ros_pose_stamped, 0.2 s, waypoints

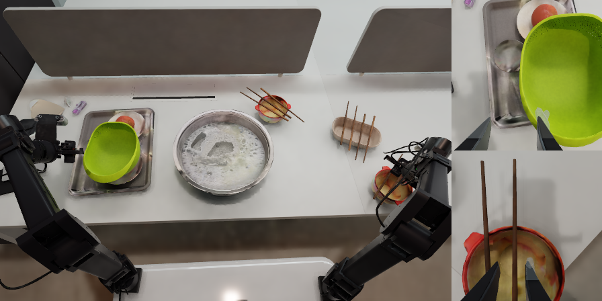R 340 -571 109, 33 -30 -89, -67 -74 0, 26. L 316 499 227, 57 0 -82, 1 -100 0, 43. Camera -97 24 915, 54 1 -84, 4 -100 2
right_pose: {position: {x: 0.3396, y: -0.5713, z: 0.1090}, orientation: {x: 0.908, y: -0.350, z: 0.216, w: 0.083}}
right_gripper: {position: 0.0256}
left_pose: {position: {x: 0.3158, y: 0.4989, z: 0.2268}, orientation: {x: -0.955, y: -0.003, z: -0.297, w: 0.001}}
left_gripper: {position: 0.0431}

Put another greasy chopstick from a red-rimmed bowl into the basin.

right_pose: {position: {x: 0.3395, y: -0.5715, z: 0.1000}, orientation: {x: 0.910, y: -0.347, z: 0.213, w: 0.078}}
right_gripper: {position: 0.0255}
left_pose: {position: {x: 0.3160, y: 0.4990, z: 0.2267}, orientation: {x: -0.955, y: -0.003, z: -0.297, w: 0.001}}
left_gripper: {position: 0.0438}
